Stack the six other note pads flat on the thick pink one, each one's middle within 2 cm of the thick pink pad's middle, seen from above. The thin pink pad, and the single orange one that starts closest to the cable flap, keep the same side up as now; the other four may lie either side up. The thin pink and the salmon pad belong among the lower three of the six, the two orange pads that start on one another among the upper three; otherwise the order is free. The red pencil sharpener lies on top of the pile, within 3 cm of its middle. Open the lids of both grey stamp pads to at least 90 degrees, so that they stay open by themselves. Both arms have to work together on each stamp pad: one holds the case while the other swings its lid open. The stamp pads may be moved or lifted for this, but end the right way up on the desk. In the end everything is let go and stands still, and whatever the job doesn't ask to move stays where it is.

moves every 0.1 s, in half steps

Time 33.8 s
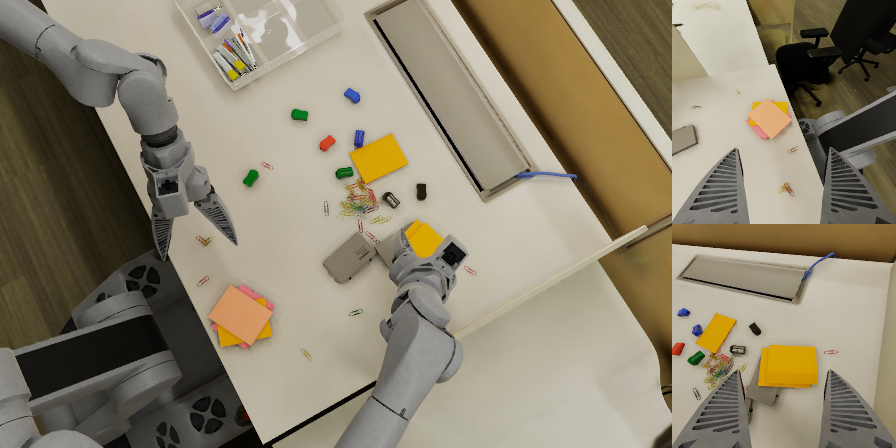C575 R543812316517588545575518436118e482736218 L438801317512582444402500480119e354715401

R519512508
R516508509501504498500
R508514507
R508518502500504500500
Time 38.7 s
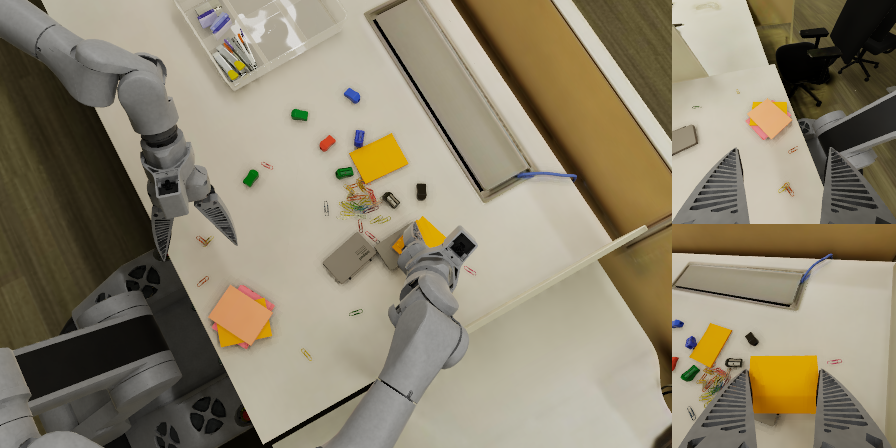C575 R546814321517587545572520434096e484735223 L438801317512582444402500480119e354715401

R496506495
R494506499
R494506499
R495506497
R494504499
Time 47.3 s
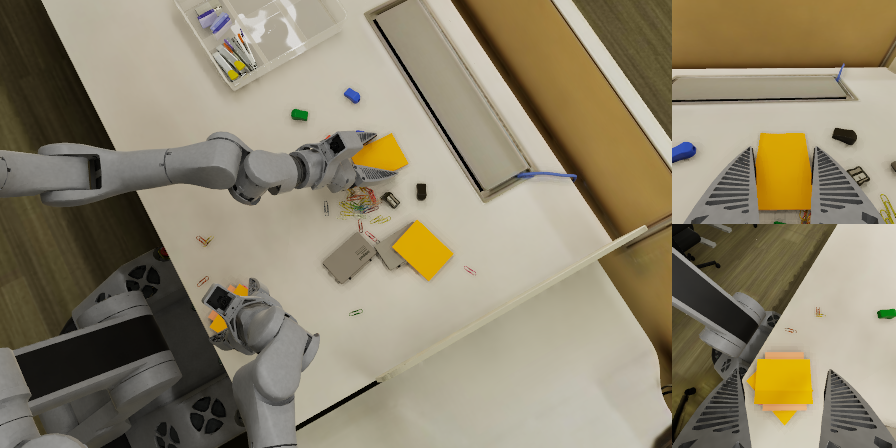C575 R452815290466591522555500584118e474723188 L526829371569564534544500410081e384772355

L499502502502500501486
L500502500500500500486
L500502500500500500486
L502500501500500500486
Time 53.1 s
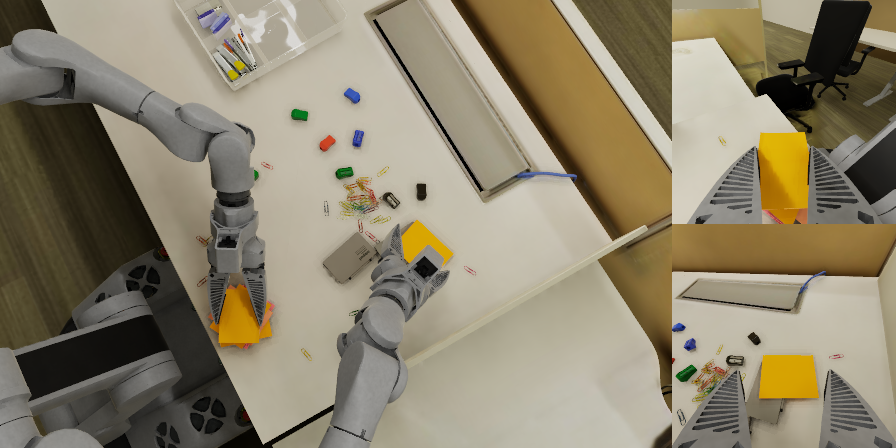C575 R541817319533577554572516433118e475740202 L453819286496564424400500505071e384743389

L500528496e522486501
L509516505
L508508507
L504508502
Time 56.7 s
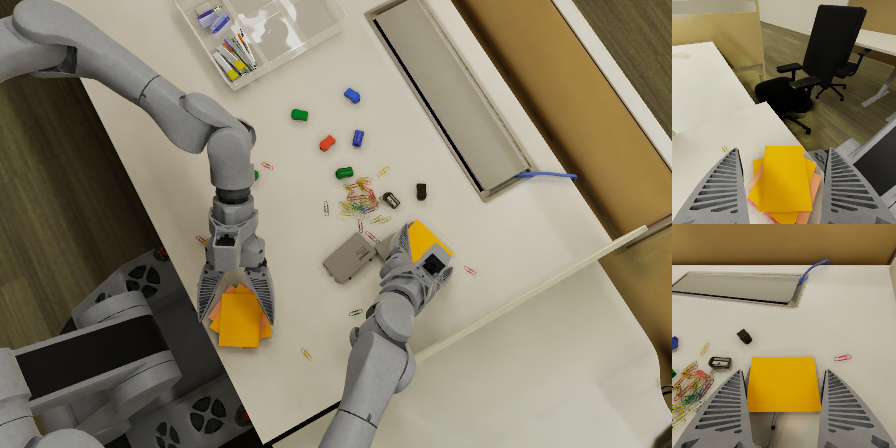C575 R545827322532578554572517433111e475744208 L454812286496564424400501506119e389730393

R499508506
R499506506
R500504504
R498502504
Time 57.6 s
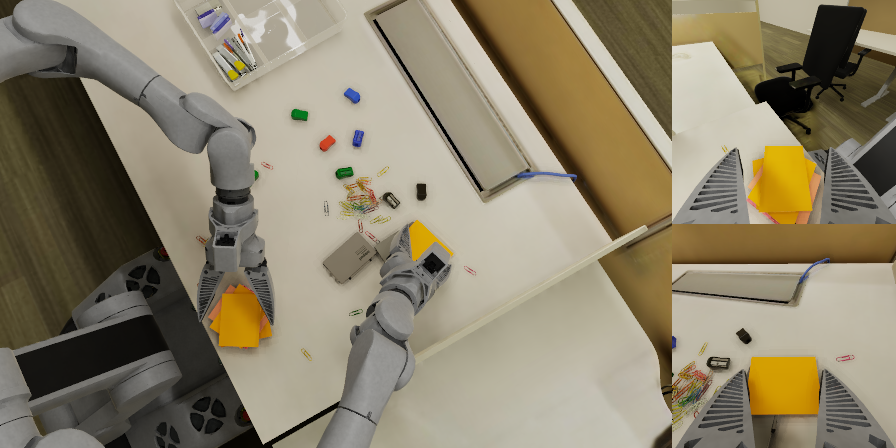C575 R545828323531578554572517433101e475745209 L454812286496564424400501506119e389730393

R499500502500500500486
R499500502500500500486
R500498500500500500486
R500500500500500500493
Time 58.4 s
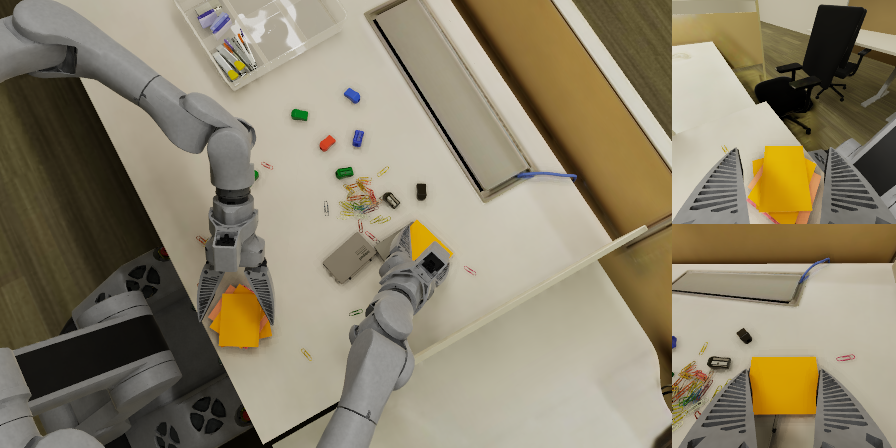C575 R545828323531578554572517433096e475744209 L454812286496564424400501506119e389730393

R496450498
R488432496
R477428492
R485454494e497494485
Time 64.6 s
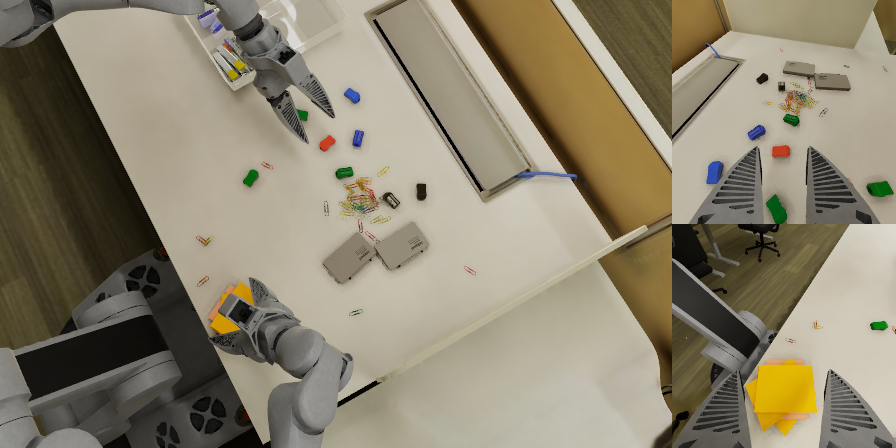C575 R452813290452582531555501584118e467732184 L492816382546578457431501428066e376718400

R500494500
R499494502
R499494502
R499496502
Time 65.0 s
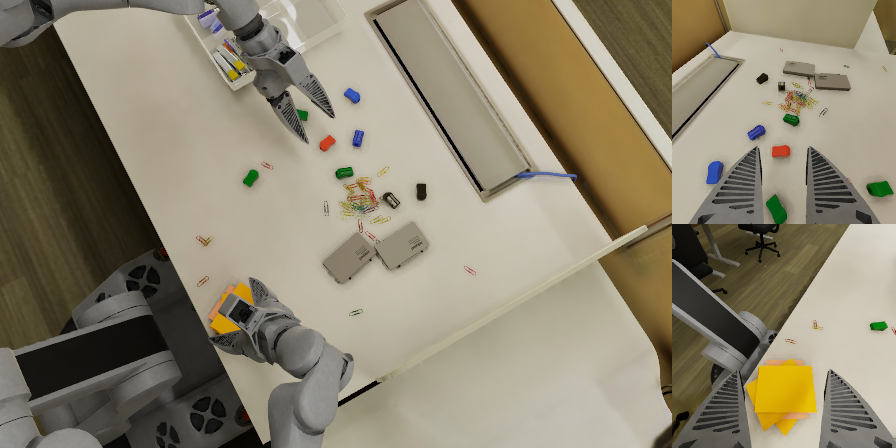C575 R452812290452582531555501584118e467732183 L492816382546578457431501428066e377718400

hold
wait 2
L509520496499508502493
L517540493499516502493
L527540487499512497490
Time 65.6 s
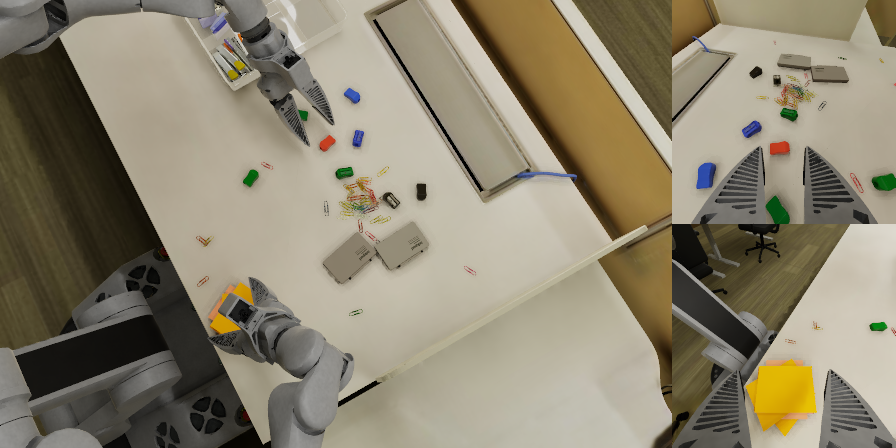C575 R452812290452582531555501584118e467732184 L493822381542578454426500433056e382721399

L526534485499504497495
L516528488
L509522491
L506514497
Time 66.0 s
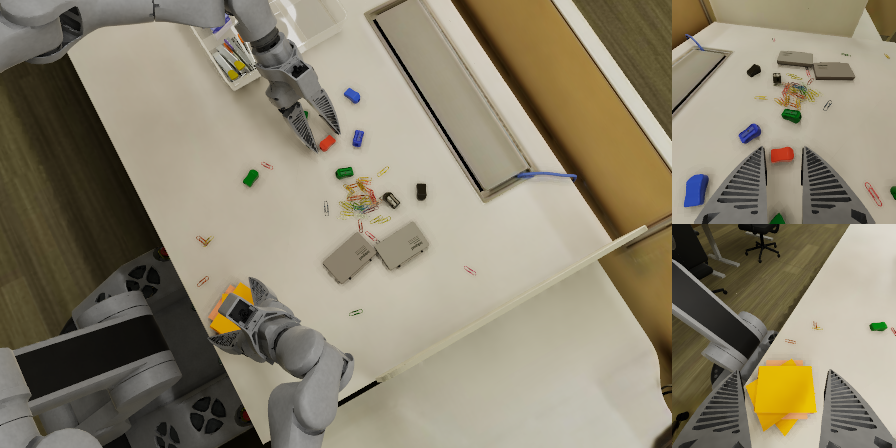C575 R452812290452582531555501584118e467732184 L495827379542578453425500433052e387724397

L504510497
L503506499
L503504499
hold
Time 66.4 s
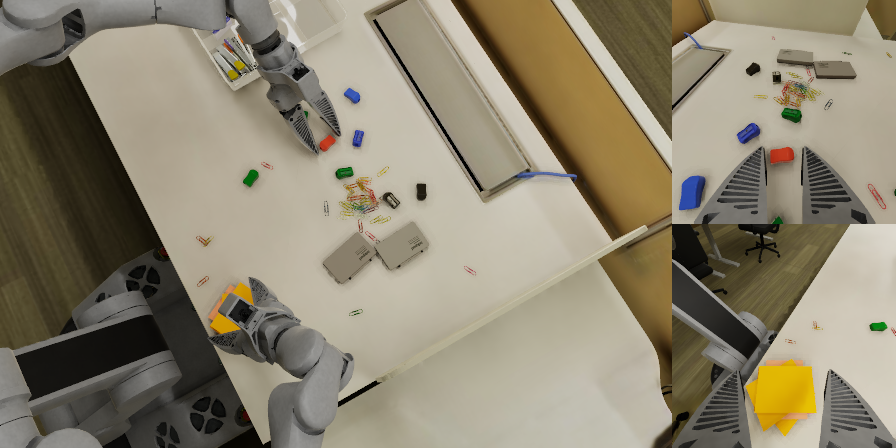C575 R452812290452582531555501584118e467732184 L496828379542578453425500433052e387724396

hold
L501500503501500498493
L501500503501500498493
L499500502500500500486
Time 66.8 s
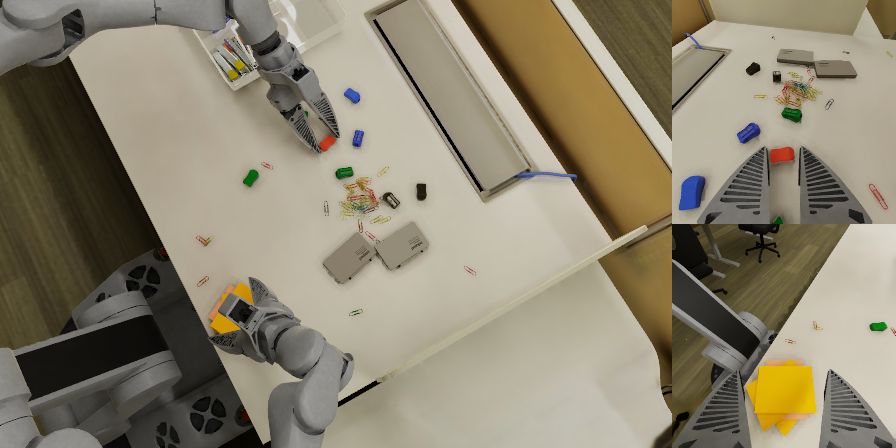C575 R452812290452582531555501584118e467732184 L496829379542578454425500433041e387724396

L502498501500500500486
L502498501500500500486
L502498501500500500486
L502498501500500500493
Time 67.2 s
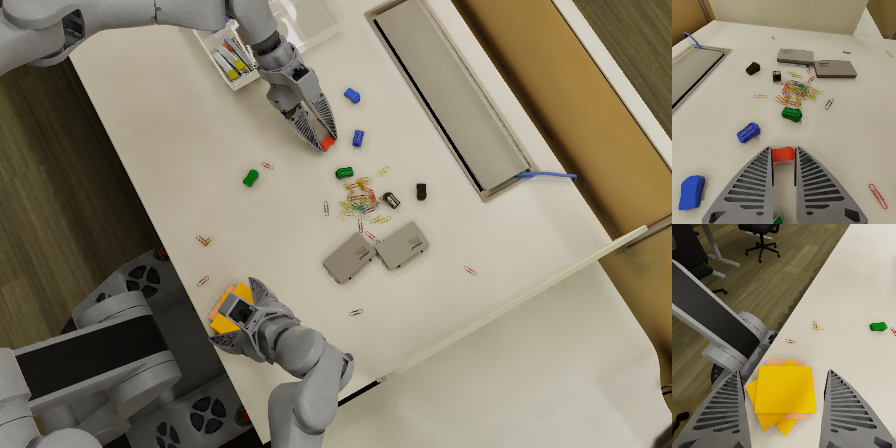C575 R452812290452582531555501584118e467732184 L496829379542578453425500433031e387724396

L502498501500500500493
L502494501500500500493
L500490500e503484504
L499470497e493476510
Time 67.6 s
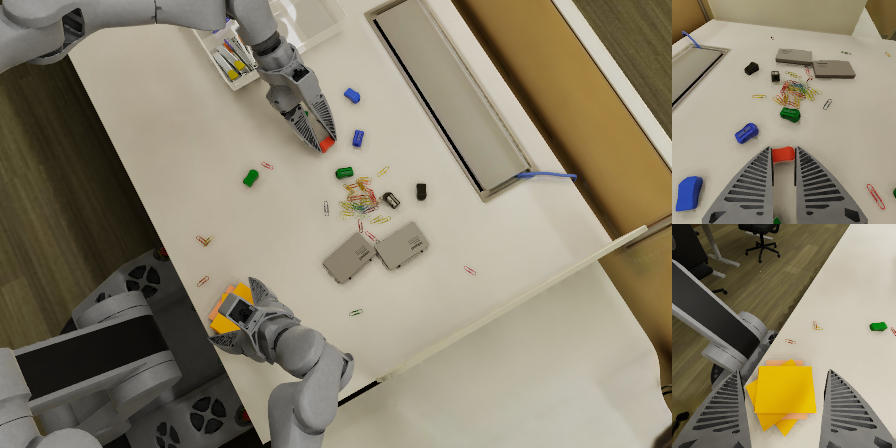C575 R452812290452582531555501584118e467732184 L495828378541578453425500434031e387723397

L502448501
L497436489
L489432478
L493456487
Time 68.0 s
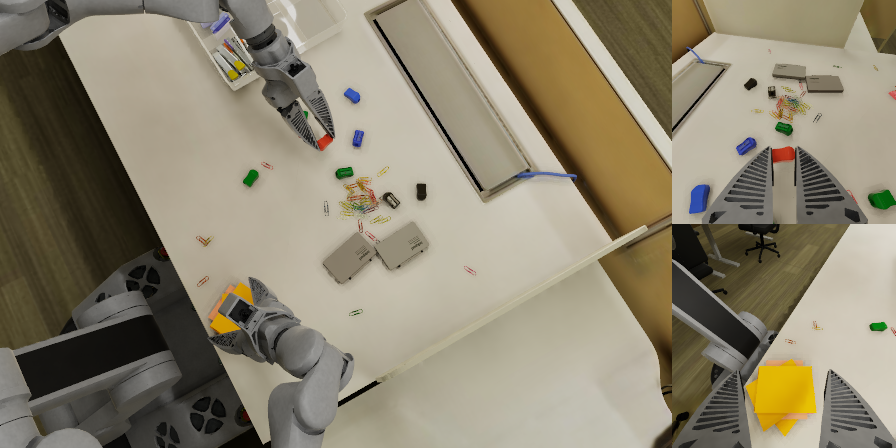C575 R452812290452582531555501584118e467732184 L494817375541578453425500434031e382718399

L498484499
hold
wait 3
R509480500500502500500 L494482486500504500490
R515458501500504500500 L487466473500508500490
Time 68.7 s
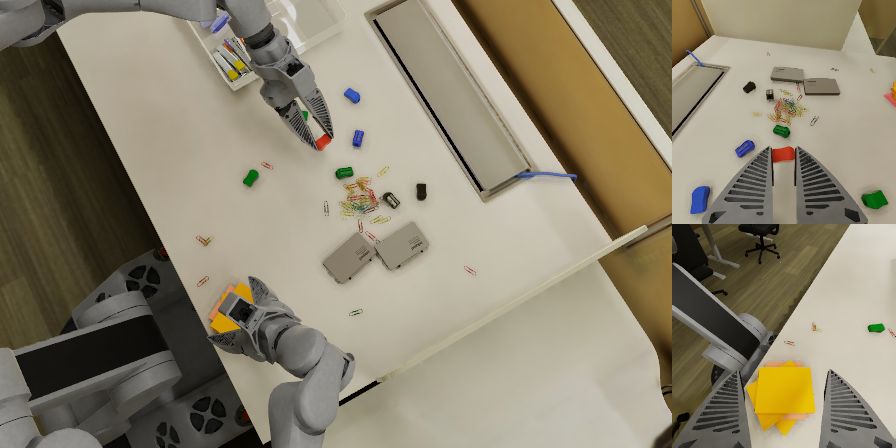C575 R452809290451582531555501583118e467731183 L493814373541578453424500435031e381717400

R542460502501512498500 L477470454498512499490
R562470504501518498500 L472484442500514500490
R576480502500522500500 L467494435500516500490
R580486504500522500500 L465502434500518500490
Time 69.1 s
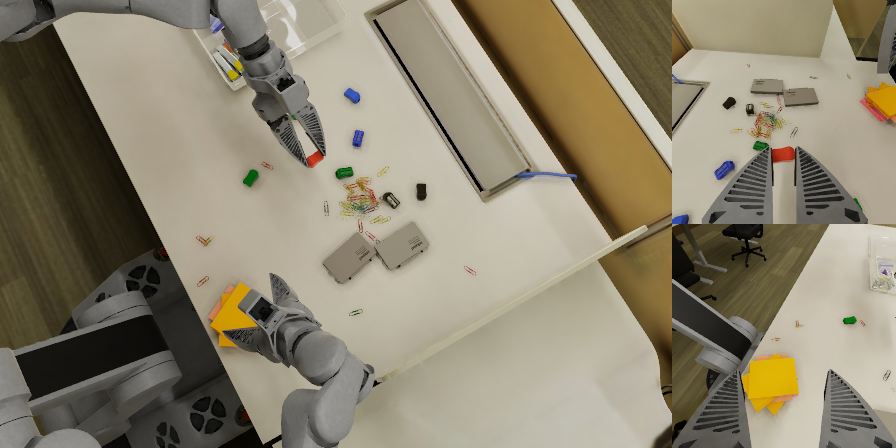C575 R463803291455581537564501577118e468728182 L489809362537578449418501443031e378715401

R581488505498522499500 L463506434499518502490
R579488506498522499500 L462504432499518502490
R577486505501522498500 L464504433502518501490
R577486505501520498500 L464506433502518501490
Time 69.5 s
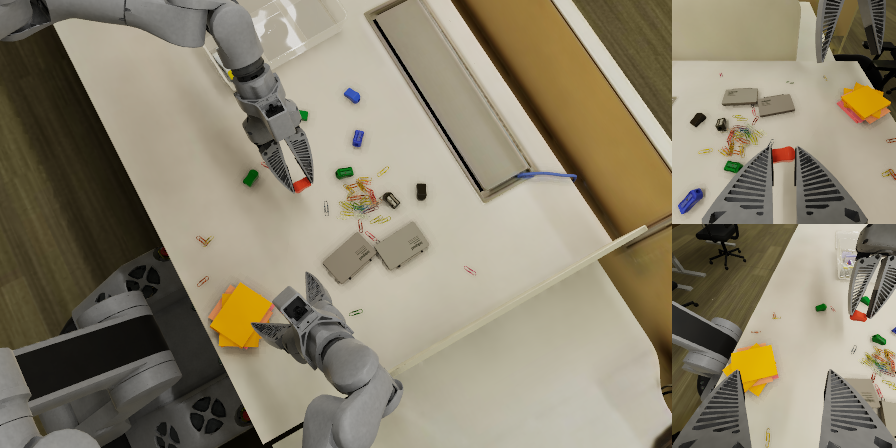C575 R478800293461582543575501567118e469727183 L483809349530578445412501453031e377715401

R580488504498522499500 L464506433500518500490
R576486507500522500500 L463506434499516502490
R571486507500520500500 L463504434501516503490
R572488505500520500500 L465504434502518501490
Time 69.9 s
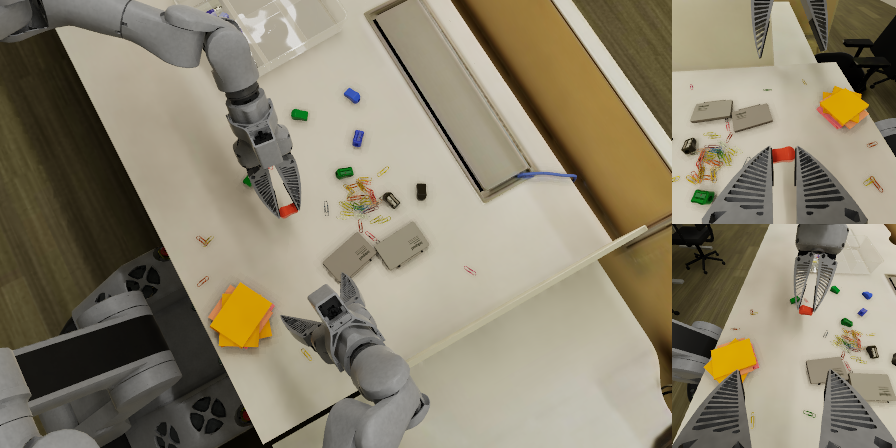C575 R492798294467582547583501556118e470726185 L476809336524578442407501463031e377716401

R544492503500512500500 L466502432500518500490
R518498501 L466500432500518500490
R504500500 L466502432500518500490
L467500430500518500490
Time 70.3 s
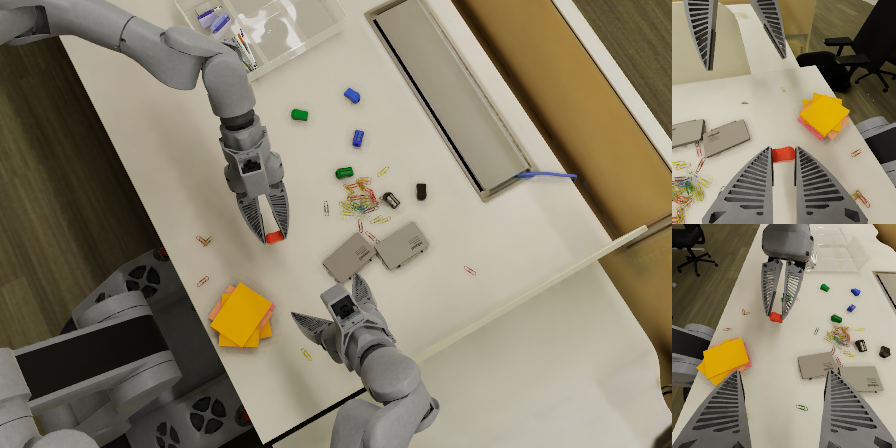C575 R495797294469582548585501553118e471726185 L470809323517578439403501474031e379717400

L467500430502518501490
L467500430502520501490
L467498430500520500490
L467498430500518500490
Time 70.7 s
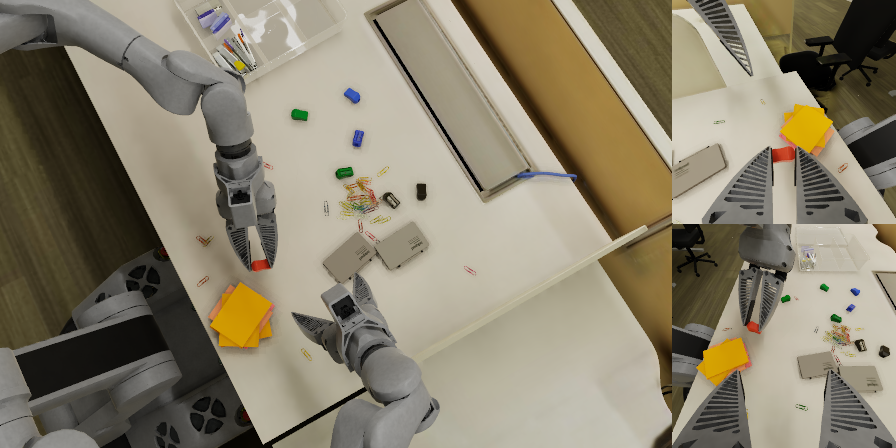C575 R496797294469582548585501553118e471726185 L464808310509578438401501487031e384719399

L467498430500518500490
L467498430500518500490
L469504431500518500490
L469510431500518500490
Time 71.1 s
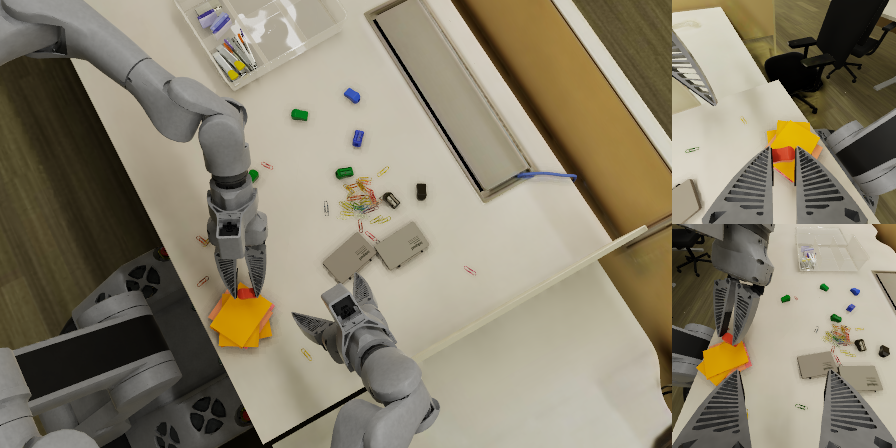C575 R496797294469582548585501553118e471726185 L458809297502578437400500498031e389721396

L473532445500516500490
L478552456500512500490
L487550473500506500490
L492538485
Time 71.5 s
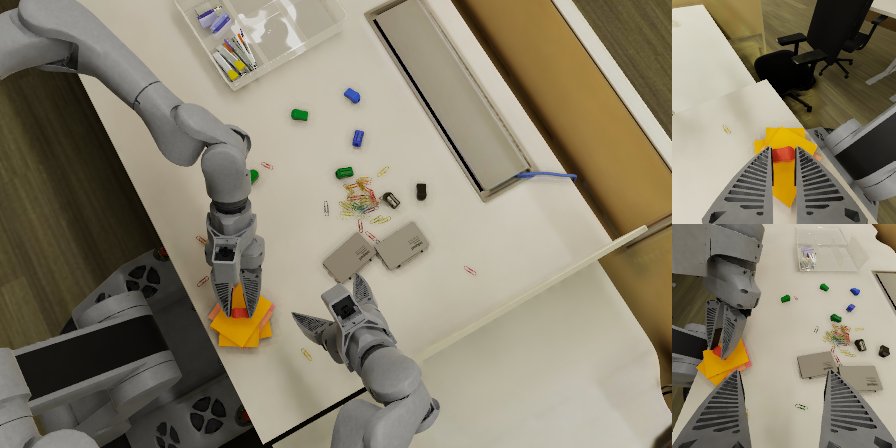C575 R496797294469582548585501553118e471726185 L455817290498578438400501504031e393725393

L497524494
L496518495
L497512496
L496510498
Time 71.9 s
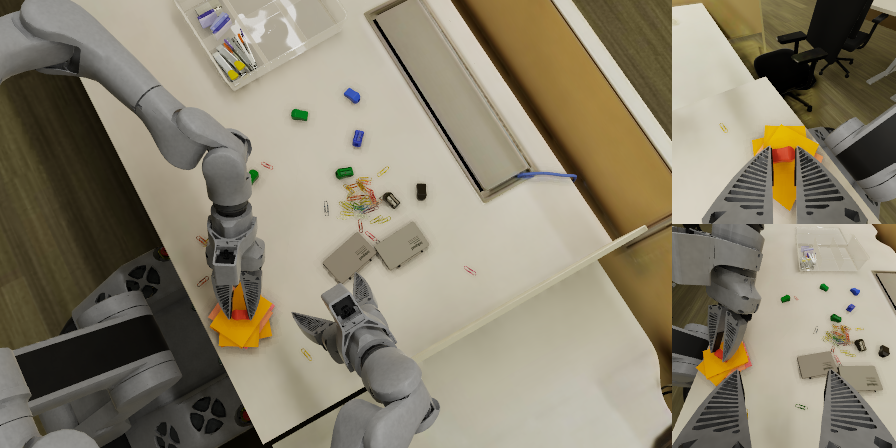C575 R496797294469582548585501553118e471726185 L454819290498578438400501504031e394727393

L496506498499502502536
L497506496499502502536e507492499
L497502496500502500524e506490501
L503492499
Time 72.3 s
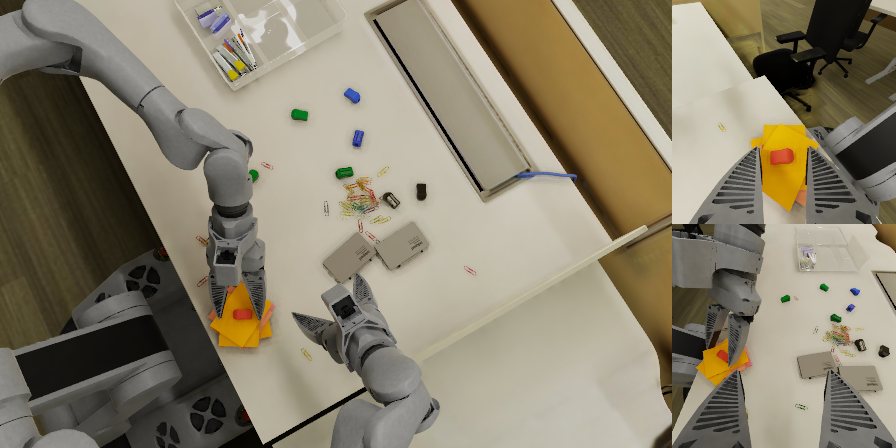C575 R496797294469582548585501553118e471726185 L454820289497578438400500505065e394726393

L501476498
Re502488496 L501468503
Re502488496 L501472503
R504492505 L503478504499500502540
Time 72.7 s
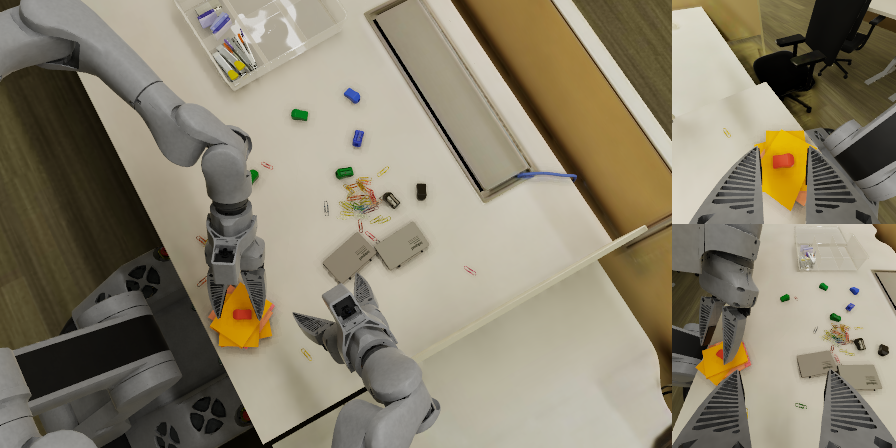C575 R496797294470582549585500552118e471725185 L455814289497578437400501506074e394724393

L504480505499500502540
R492506498 L508484507500500500537
R494504499 L505488507502498501519
R496502500 L503490506502498501509
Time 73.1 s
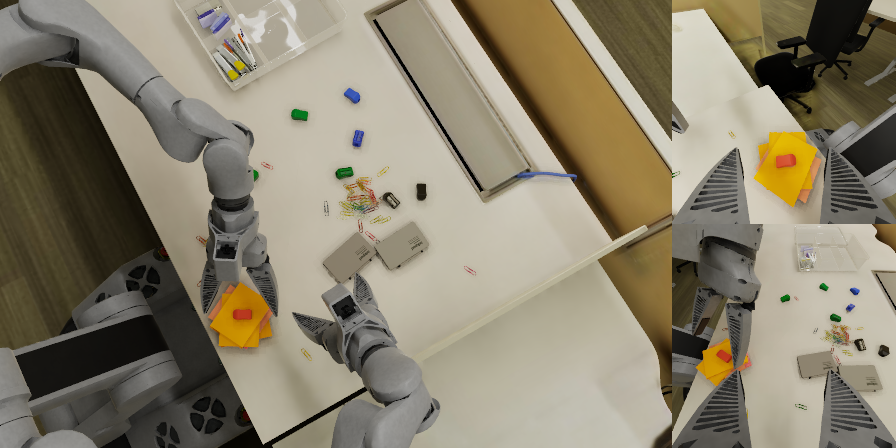C575 R496797294469582548585501552118e471725185 L456811290498578437400501505119e395722394

L503490504e508478502
L503490504e508478502
L506488506
L505492503
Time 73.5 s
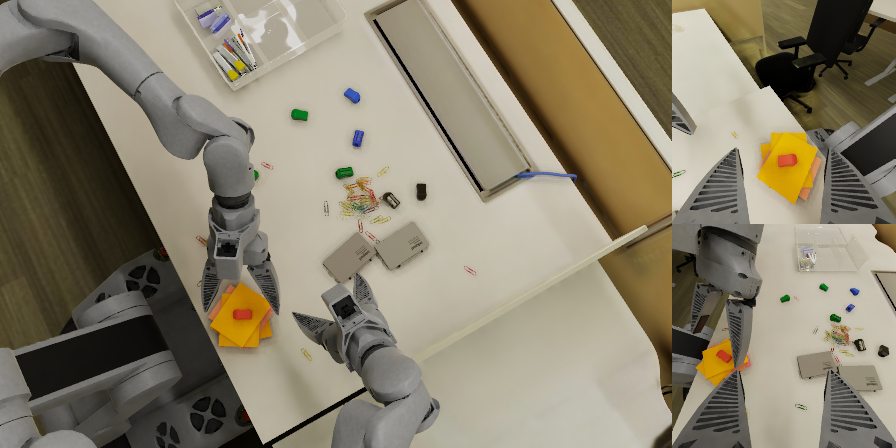C575 R496797294469582549585501552118e471725185 L457809290498578438400501505119e395719394

L502496501
hold
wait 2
R510506519495500497500 L502494522495496502500
R520510538492500493500 L505490541490490501500
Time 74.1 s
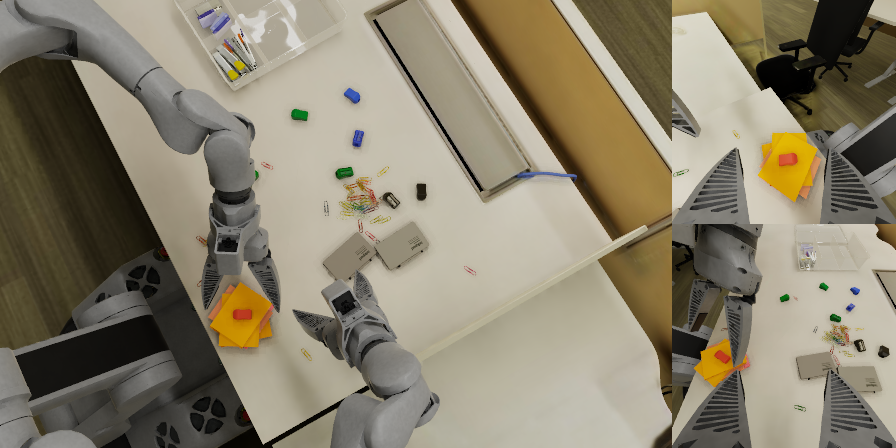C575 R497798296470583547585501553118e473726188 L457807293499577436400501503119e393719395

R526522553489498492500 L511496563488484501500
R527534555486494492500 L508506570487480502500
R527536560486490492500 L509510575486478501500
R528534563487488491500 L508510577487480500500
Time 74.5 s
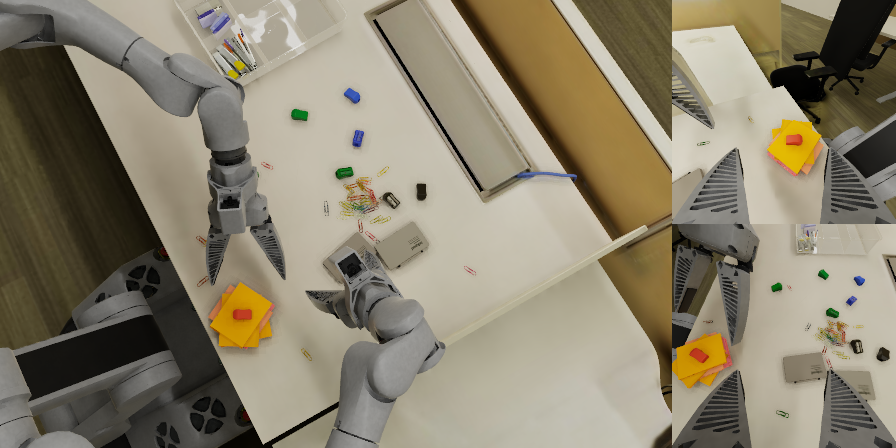C575 R502805306473589537582501557118e480730203 L460807306507570429400501491119e382718399

R528536563490484490500e535496591 L508512577487480500500
R526536562490482490500e531488594 L508512575487480500500
R527538555494486490500 L509512575487478500500
R512550545497490494500 L509510575486478497500
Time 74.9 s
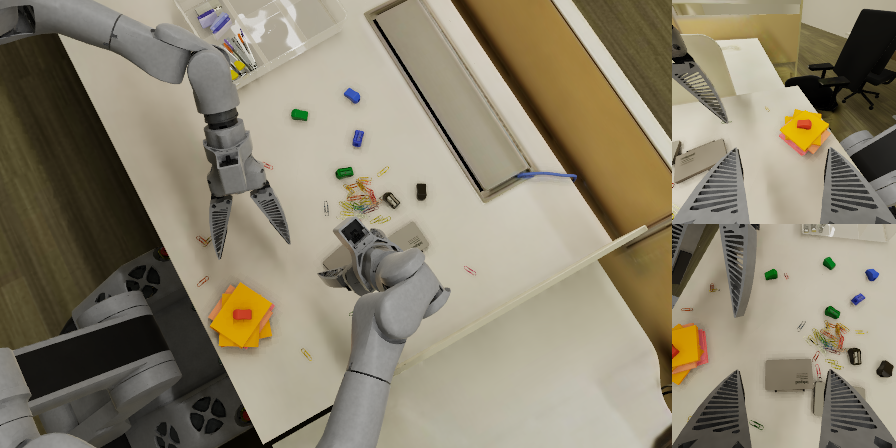C575 R506813317475592529576501565118e485730218 L462808320518563424403501477119e372718401

R500544521497496496500 L508510577486480497500
R494528506e504492509 L507512576486480497500
R498514499e506482501 L508510575488480498500
R509494505 L508512575488480496500
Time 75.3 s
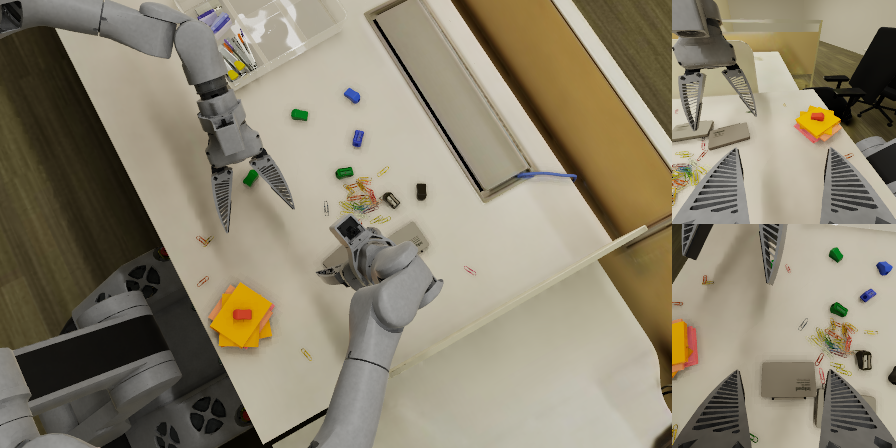C575 R505819318475593528576501566118e485729221 L465809334530555422407501464119e367719401

R509494505 L509510573487480495500
L506510574487480495500
Re506482501 L508510575488480496500
Re508478502 L508510570489482494500e488528493
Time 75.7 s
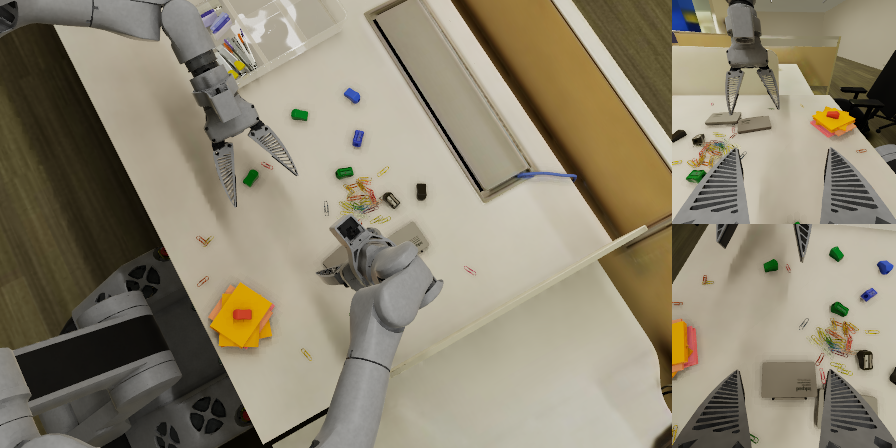C575 R505819318475593528576501565118e486728221 L468809349543547423412501452119e364721401

R509490505 L503510545493488496500e492524493
L496520528491490500500
L504514530492490498500
R499504497 L510512533493490496500
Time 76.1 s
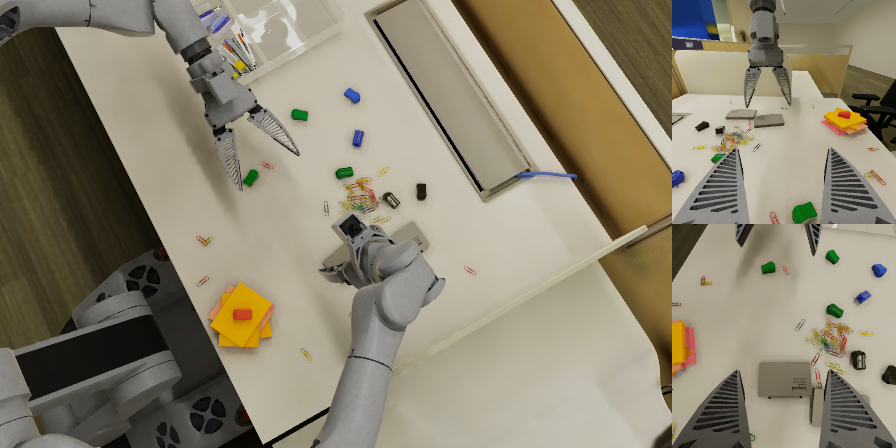C575 R506818318475593528576500565118e487726221 L469811357550542424416500445119e364725400

R499504497e506480501 L509510525493490496500
Re508478502 L504508514496494498500
R507492504 L505510498
R500498500 L511508492498498499500
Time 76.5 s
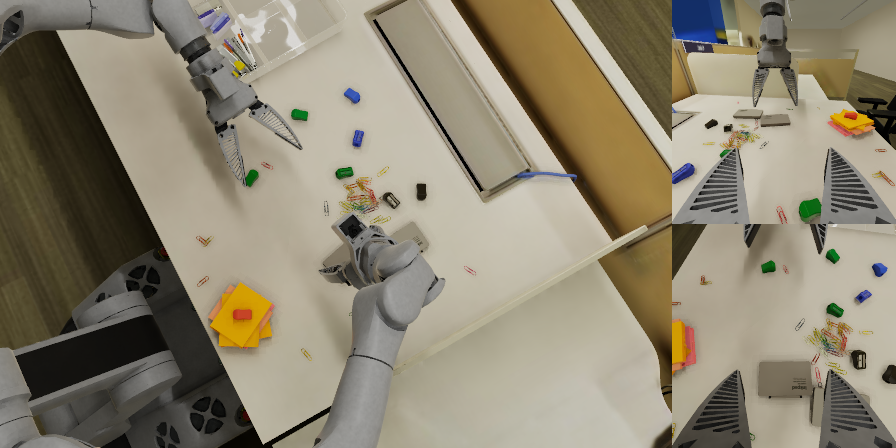C575 R506818318476593528576500565118e487724221 L470812359553539425418500442119e365728399

L511510492
L508510493
R498504499 L508510493498498499500
Re505482503 L507510495
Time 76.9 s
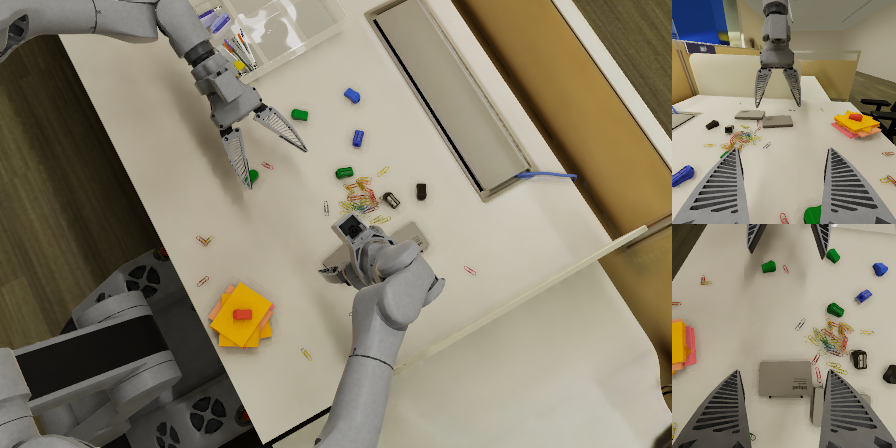C575 R505819318475593528576501565118e487724221 L473813358554538425419500441119e366729398

Re505480503 L507512495
R507492504 L505510496498498499500
L502506496
L499506497
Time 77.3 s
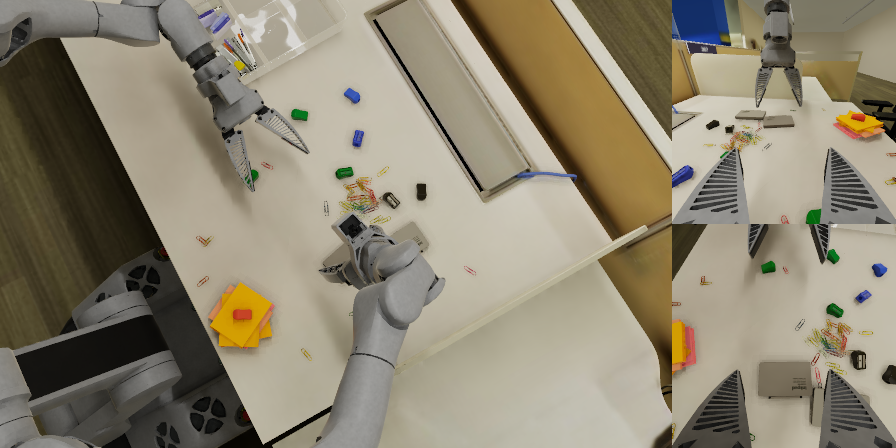C575 R506818318475593528576500565118e488722221 L474814358555537425419500441119e367730398

hold
hold
hold
hold
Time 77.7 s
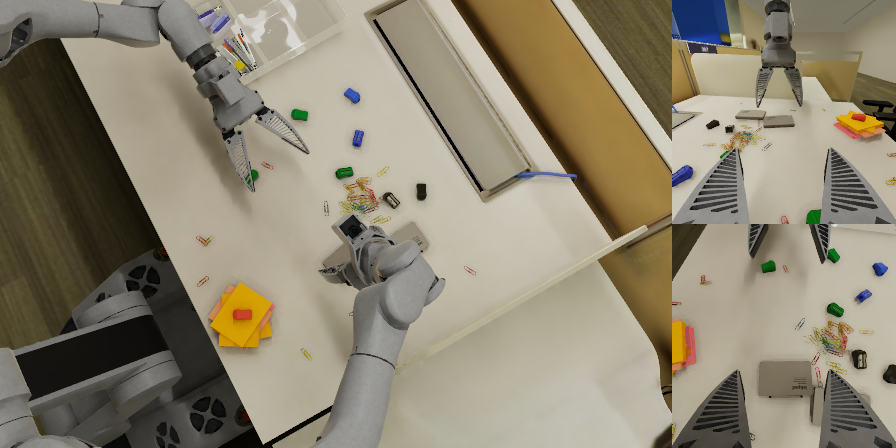C575 R506818318475593528576500565118e488722221 L474814357555537425420500441119e367730398

hold
hold
hold
R498522504500498500491
R497542510499498502491
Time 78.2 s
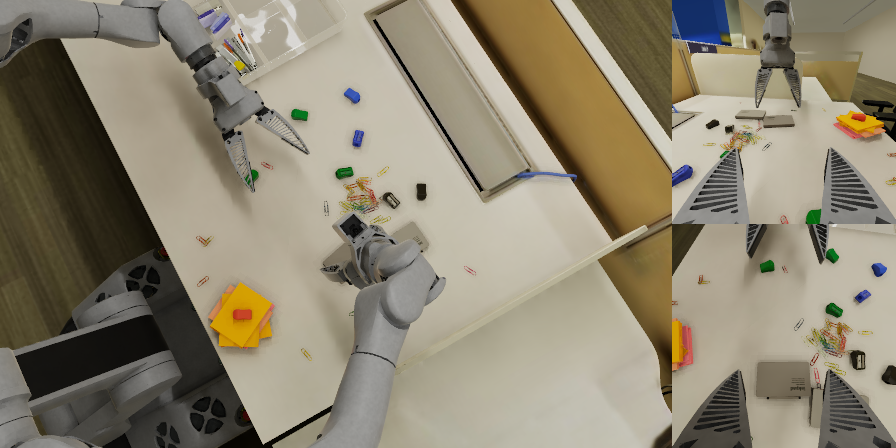C575 R506820319475593528575500566112e488722222 L474814357555537425420500441119e367731398

R492552507499498502491
R491550504
R493538501
R494530499
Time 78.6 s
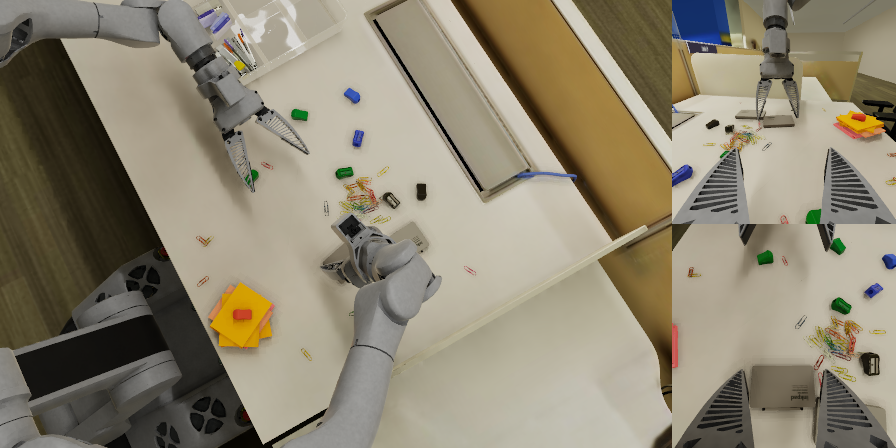C575 R505827321475592528575500566107e487726225 L474814357555537425420500441119e367731398

R496522498
R497520496
R497516496
R497512496
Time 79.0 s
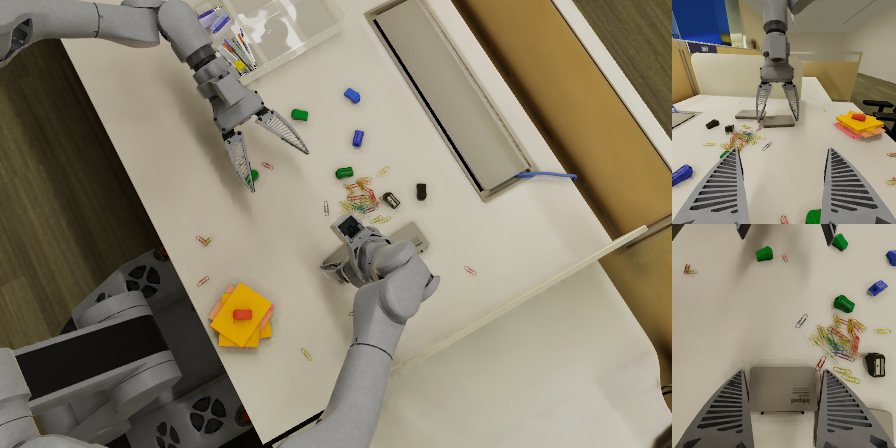C575 R505829321475592528575500566107e487727225 L474814357555537425420500441119e367731398

R497510496
R498510495
R498510495
R498508495
R500508496498500499491
